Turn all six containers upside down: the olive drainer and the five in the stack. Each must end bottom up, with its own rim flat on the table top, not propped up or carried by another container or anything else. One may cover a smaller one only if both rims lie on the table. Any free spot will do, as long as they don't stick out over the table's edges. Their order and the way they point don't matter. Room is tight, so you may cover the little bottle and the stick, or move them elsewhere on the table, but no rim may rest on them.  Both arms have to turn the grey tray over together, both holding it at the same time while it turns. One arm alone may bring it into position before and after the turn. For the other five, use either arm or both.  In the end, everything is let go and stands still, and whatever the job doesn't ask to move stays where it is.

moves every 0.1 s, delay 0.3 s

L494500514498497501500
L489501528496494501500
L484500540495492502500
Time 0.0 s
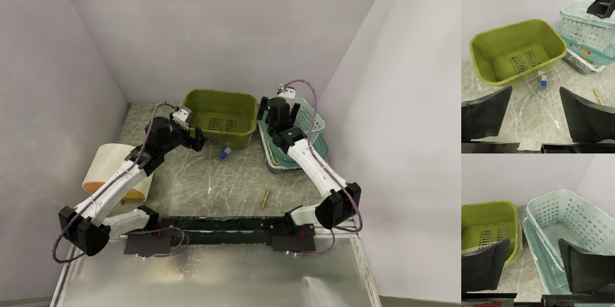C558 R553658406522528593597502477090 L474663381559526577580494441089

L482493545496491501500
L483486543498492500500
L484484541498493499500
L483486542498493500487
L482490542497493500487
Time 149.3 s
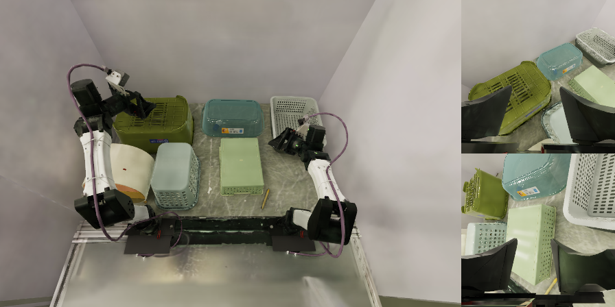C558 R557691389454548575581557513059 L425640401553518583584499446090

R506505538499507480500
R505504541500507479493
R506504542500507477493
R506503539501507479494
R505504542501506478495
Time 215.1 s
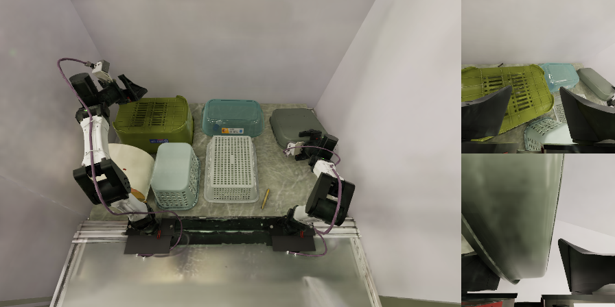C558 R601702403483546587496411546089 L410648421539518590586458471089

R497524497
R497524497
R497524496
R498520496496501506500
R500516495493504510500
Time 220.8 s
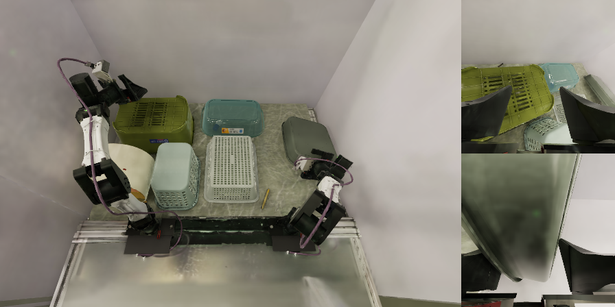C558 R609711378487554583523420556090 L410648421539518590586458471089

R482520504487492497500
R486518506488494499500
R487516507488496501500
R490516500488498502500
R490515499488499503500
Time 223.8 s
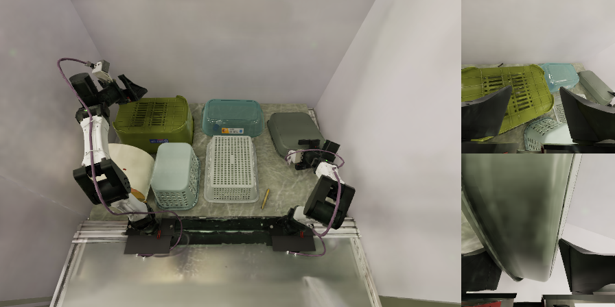C558 R599711393476559577499421561090 L410648421539518590586458471089

R495519486488502505500
R495519486488503505500
R495519486488502505500
R495519486488502505500
R495519486488502505500
R495519486488502505500
R495519486488502505500
R494519486489502504500
R494519485489502504500
R494519485489502504500
R494519485490502505500
R494519485490502505500
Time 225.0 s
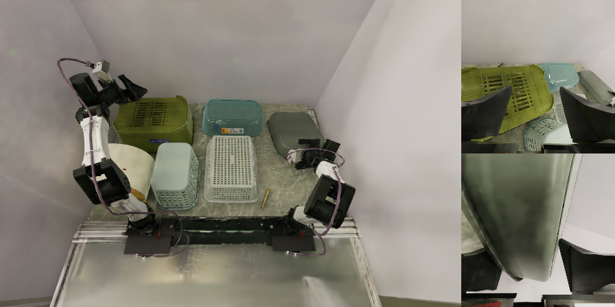C558 R599711393476560577499421561090 L410648421539518590586458471089

R495507490493501503500
R496496495497500502500
R498485501501500501500
R499476505504499499500
R500473502504499499500
R500470498505499498500
R500472493504499498500
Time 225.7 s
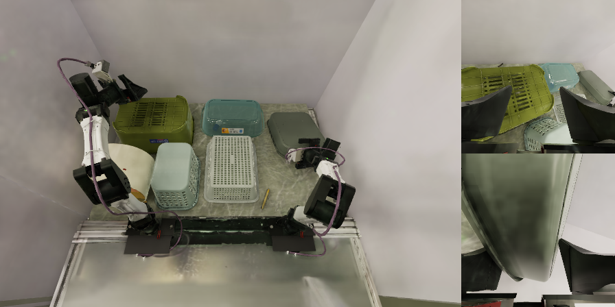C558 R599710394476561576499422562090 L410648421539518590586458471089

R501473490504499497500
R503477489503498497500
R503481488502498496500
R505491490504498496500
R504499492505498496500
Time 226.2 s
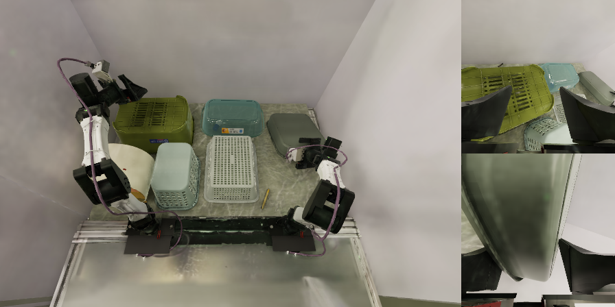C558 R598707391475563574501424565090 L410648421539518590586458471090

R504505494506498497500
R503504495506498497500
R503505495505499497500
R502505496504499497500
R502507495503499498500
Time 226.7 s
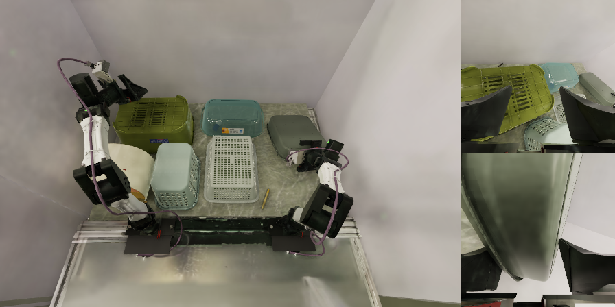C558 R598708387475563574499424565090 L410648421539518590586458471090

R503507495503499498500
R503508494503499498500
R502510494
R502509494
R502506495
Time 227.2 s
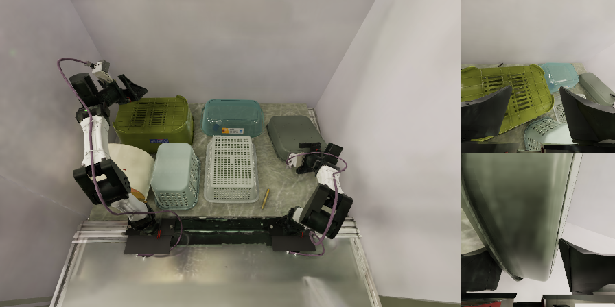C558 R598709387475561575498422563090 L410648421539518590586458471090

R502505495
R502504495
R502505495
R502505495
R502505495
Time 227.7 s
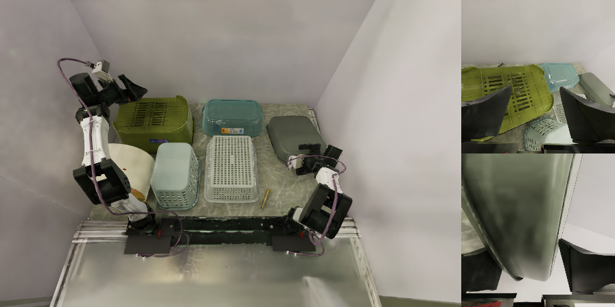C558 R599711386476560576497421561090 L410648421539518590586458471090

R502505495
R501505495
R501503496
R501503496
R501503496
R501503496
R501503496
R501503496
R501502496
R500501497
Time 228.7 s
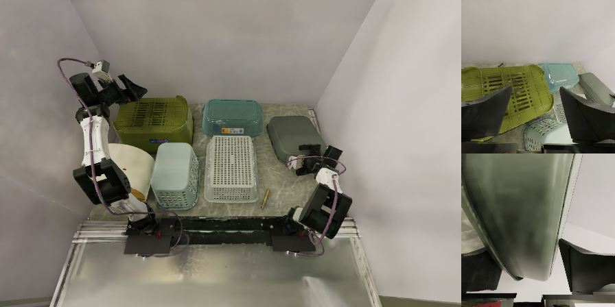C558 R599711386476560577497421561090 L410648421539518590586458471090

R500501498
R500501498
R500501498
R500501498
R499501498
R500501498
R499501498
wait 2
R499485502503500500500
R499470507507500501500
R500455511511500501500
R501442517515500501500
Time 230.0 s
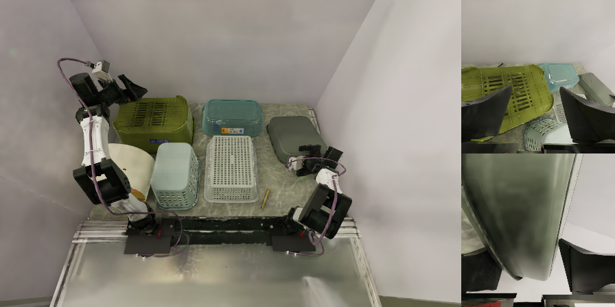C558 R599712386476559577496420560090 L410648421539518590586458471090

R503437525510503504500
R506432532506506507500
R507429538502508509500
R507436538499509510500
R505448527497508508500
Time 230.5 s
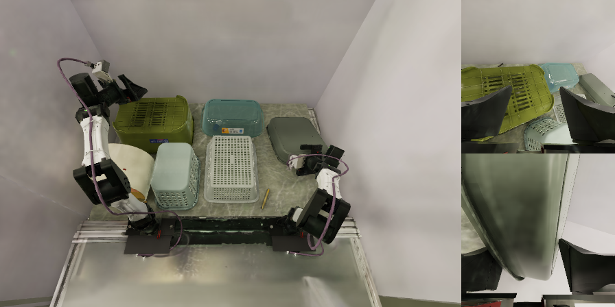C558 R598707384475560576504422563090 L410648421539518590586458471090

R505456517497507505500
R503465509501504501500
R502473505503502499500
R501479505506500498500
R500480504507500498500
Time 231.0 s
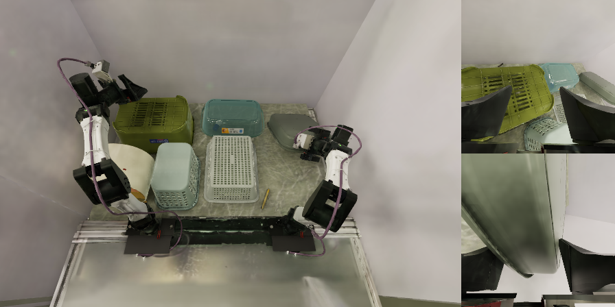C558 R601694391475566571521433571090 L410648421539518590586458471090

R500481502507499498500
R500482501507499498500
R500483503507499498500
R501483506507498498500
R501482508508498497500
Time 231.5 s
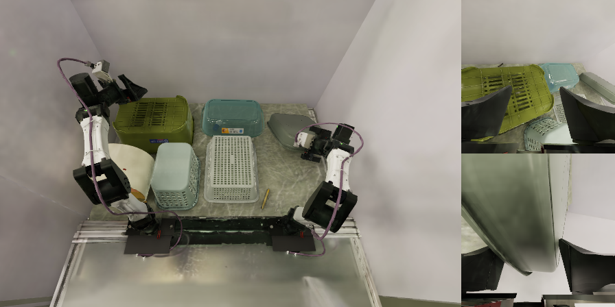C558 R601693389475568569523435572090 L410648421539518590586458471090

R501482509508498497500
R500481510508498497500
R500481510508498497500
R500481510508498497500
R501481510508498497500
R501481510508498497500
R501481510508498497500
R501481510508498497500
R501481510508498497500
R501482509508498497500
R501482509508498497500
R502483509508498497500
R502484509507499498500
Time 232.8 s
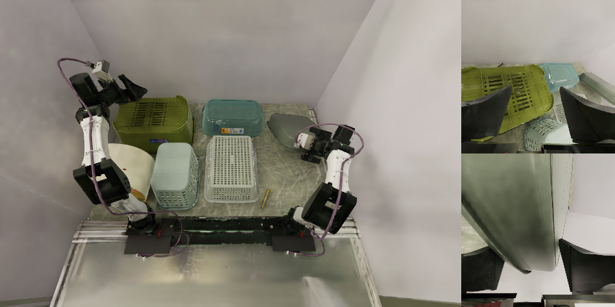C558 R601694388476569568523436573090 L410648421539518590586458471090

R502486509507499498500
R501486510507498498500
R502486510507499498500
R502486510507499498500
R502486509507499498500
R502486509507499498500
R502486509507499498500
R502486510507499498500
R502486510507499498500
R502487509506499498500
R502488509506499498500
R502488509506499498500
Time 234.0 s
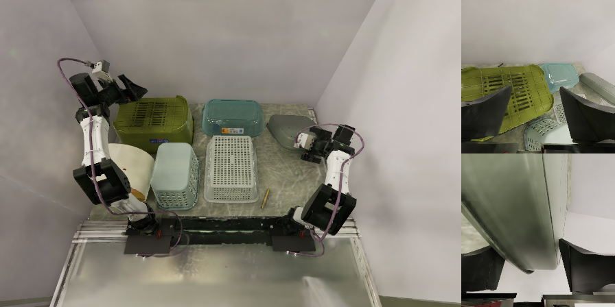C558 R600693388476568569523434572090 L410648421539518590586458471090

R503482506506499498500
R503476503506499498500
R503474500506499498500
R502474497505499498500
R502480498504499498500
R501485500504498498500
R501489503504498498500
R502489505504498498500
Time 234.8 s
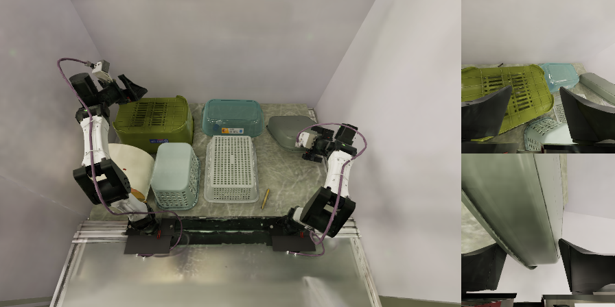C558 R600689387476566571523433571090 L410648421539518590586458471090

R502488505504498498500
R502488506504498498500
R503488506505499498500
R503488507505499498500
R503488507505499498500
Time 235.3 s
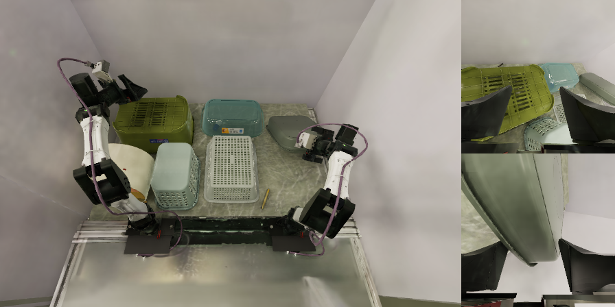C558 R600688385476567570523434571090 L410648421539518590586458471090

R503488507505499498500
R503488507505499498500
R503488507505499498500
R503488507505499498500
R503489506504499498500
R502493505503499498500
R501497503
hold
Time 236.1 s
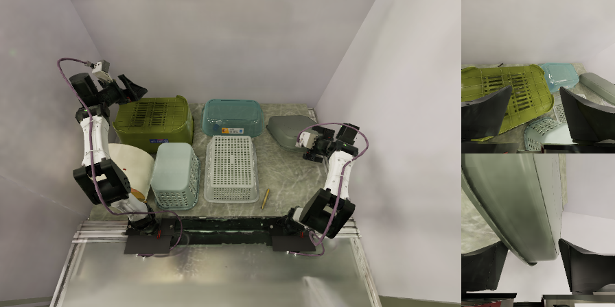C558 R600687386475566571523433571090 L410648421539518590586458471090

hold
hold
R501503498508501501500
R501507494516502503500
R503520487520503506500
R503530484520503508500
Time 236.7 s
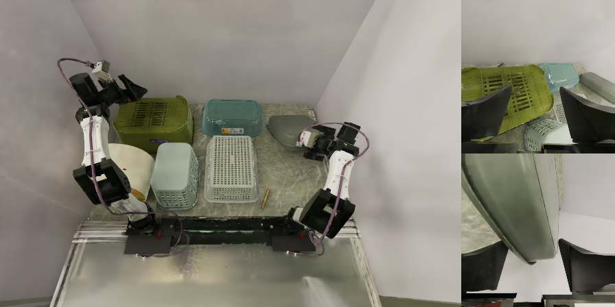C558 R601685387476564573521430569090 L410648421539518590586458471090

R503534488518502508500
R503536490516501508500
R500536491512500505500
R499536491509499503500
R498535492506498502500
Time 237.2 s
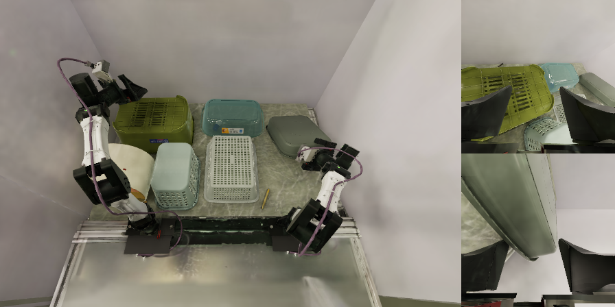C558 R603695380477547585528419552090 L410648421539518590586458471090

R498535492503498501500
R498535493500499501500
R497534493498499501500
R496533493496499501500
R497534492495499501500
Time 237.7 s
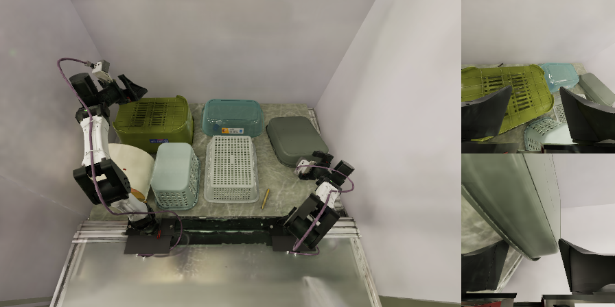C558 R604707377477539589531416545090 L410648421539518590586458471090

R496531493490500501500
R496528492486500501500
R496524491485501501500
R497523490483501501500
R497521487485501501500
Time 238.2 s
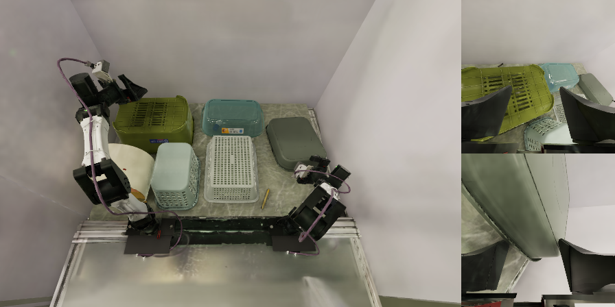C558 R604716375476542587530418548090 L410648421539518590586458471090

R497521484486501501500
R496520480487501502500
R497518478488501502500
R498514481490501501500
R499510482491502501500
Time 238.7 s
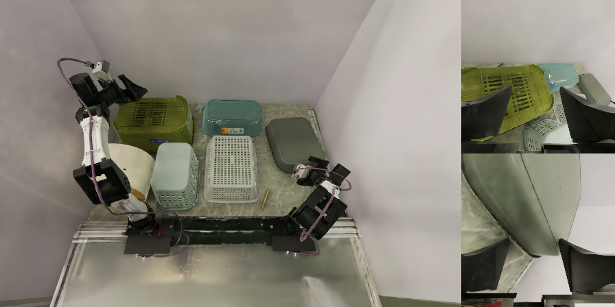C558 R604720373476551582529423557090 L410648421539518590586458471090

R497509483491501502500
R498508482491502502500
R498507482491502502500
R496508481491502503500
R495509483491501503500
